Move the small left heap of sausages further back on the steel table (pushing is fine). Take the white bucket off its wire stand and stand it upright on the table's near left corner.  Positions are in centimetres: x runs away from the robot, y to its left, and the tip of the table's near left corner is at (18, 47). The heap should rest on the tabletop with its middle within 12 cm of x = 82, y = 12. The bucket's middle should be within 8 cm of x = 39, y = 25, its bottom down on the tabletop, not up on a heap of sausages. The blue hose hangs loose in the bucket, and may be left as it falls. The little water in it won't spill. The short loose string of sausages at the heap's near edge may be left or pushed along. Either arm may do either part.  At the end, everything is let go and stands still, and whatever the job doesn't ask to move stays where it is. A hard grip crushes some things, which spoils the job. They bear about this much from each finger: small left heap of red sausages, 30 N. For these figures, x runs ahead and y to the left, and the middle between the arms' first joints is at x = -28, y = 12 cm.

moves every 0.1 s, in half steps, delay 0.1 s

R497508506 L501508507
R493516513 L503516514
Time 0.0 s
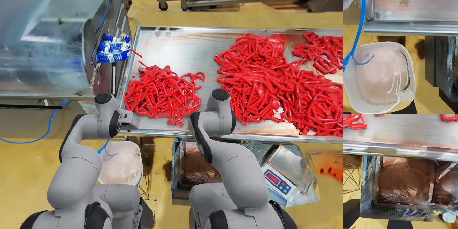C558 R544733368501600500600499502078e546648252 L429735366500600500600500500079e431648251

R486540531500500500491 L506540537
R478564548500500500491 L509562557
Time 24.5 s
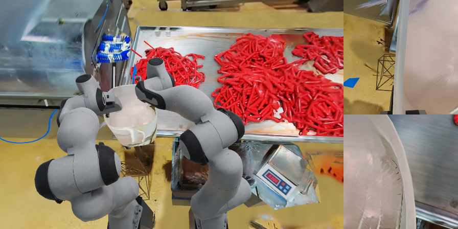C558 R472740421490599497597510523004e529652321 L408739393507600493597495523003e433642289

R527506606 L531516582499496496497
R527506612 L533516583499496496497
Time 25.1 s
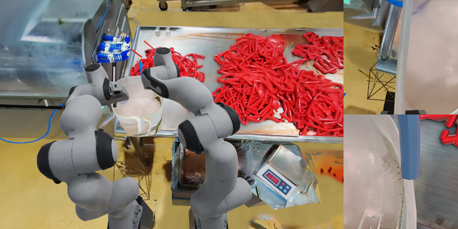C558 R480740438490599496596511525003e529658332 L415739409508600494597494525003e429643302

R525508612504498496497 L534516579497496497497
R525508617506498497497 L536516580497496497497
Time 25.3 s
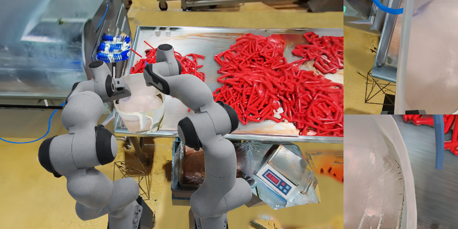C558 R482740443490599495596511526003e529662336 L418739415508600495596494526003e427645306

R522508609506498497497 L533516572494496497497
R523514610506498497497 L536522572494496497497
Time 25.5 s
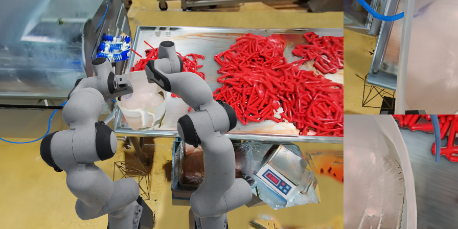C558 R485740449490599495596511526003e529665340 L420739421508600496596494527003e426646310

R525520612507498496497 L536530572494496497497
R519536597507498496497 L529544559494498497497
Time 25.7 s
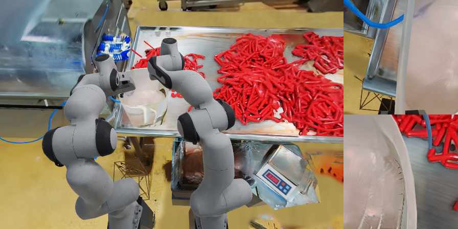C558 R487740454490599495596511527003e529669344 L422739426507600496596494527003e426648315

R513548583506498494497 L523558548493498496497
R506556565506500494497 L516568530493498496497
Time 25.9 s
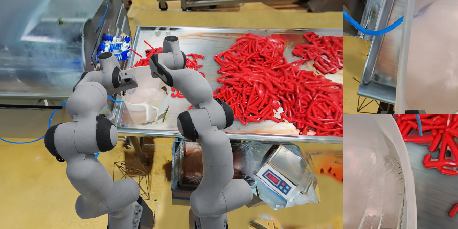C558 R488742458489599495596512527003e529673347 L424740429507600496596494527003e425649318

R502560552506500494497 L510570518494498497497
R497554542507500496497 L506566508
